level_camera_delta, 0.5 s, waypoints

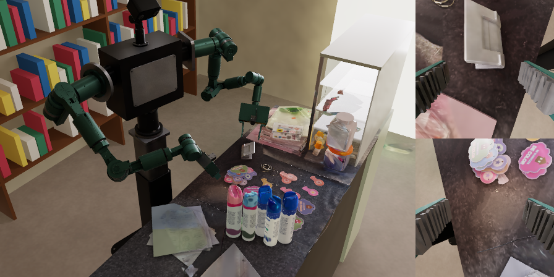R 17 1150 1434, 35 84 42, 60 15 -79, 79. L 221 1219 1802, -16 81 -56, -99 -9 15, 79. Base. Camera 1281, 0 56 83, 100 0 0

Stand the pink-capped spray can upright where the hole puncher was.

R500500500500500500501 L503486511500500500501 B500500500
